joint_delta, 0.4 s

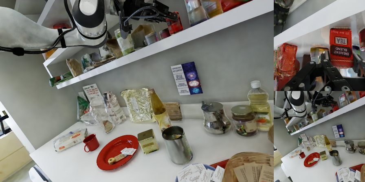R joints 1 35 -36 -72 3 155 20, 800 -390 541, 61 -54 -57, 67 75 1, 38. Camera 283 -613 477, 67 70 -25, 60 -71 -37

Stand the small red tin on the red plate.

R533441478432472509503462
